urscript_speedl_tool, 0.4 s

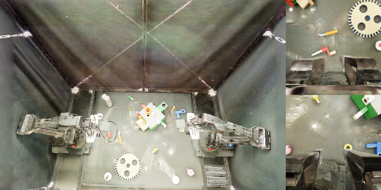R 271 1001 249, -25 97 -3, -5 2 100, 35. L -249 976 231, 29 96 -1, -2 0 -100, 24. Camera 1250, 1 90 44, 100 -1 0

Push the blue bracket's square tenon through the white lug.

speedl(in_tool([-0.076, 0.121, 0.085, 0.33, 0.01, 0.01]), a=5) # right
rq_move(105) # right
speedl(in_tool([0.000, 0.000, 0.000, 0.00, 0.00, 0.00]), a=5) # left
rq_move(149) # left
